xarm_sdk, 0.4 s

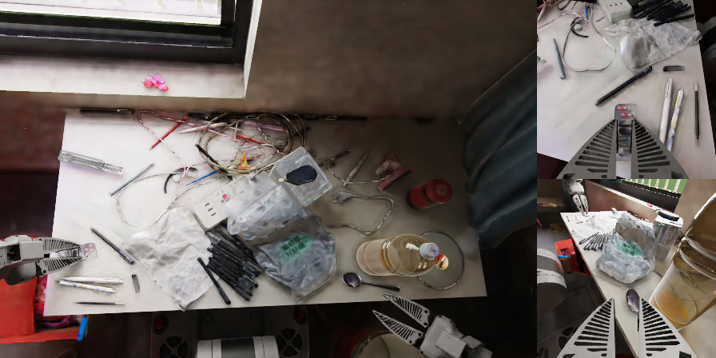R 201 -353 104, 50 61 -61, 83 -54 14, 39. L 361 409 20, 12 -52 -85, -98 -21 0, 22. Camera 300 69 1020, 24 -15 -96, -4 -99 15
right.set_servo_cartesian([201.4, -353.5, 104.2, 167.5, -51.3, 66.4])
right.set_gripper_position(275)
left.set_servo_cartesian([360.9, 409.1, 19.9, -179.7, -32.3, -78.0])
left.set_gripper_position(153)

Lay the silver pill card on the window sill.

right.set_servo_cartesian([201.3, -353.4, 104.1, 167.6, -51.3, 66.3])
right.set_gripper_position(280)
left.set_servo_cartesian([360.3, 410.9, 25.9, -180.0, -32.3, -77.6])
left.set_gripper_position(81)
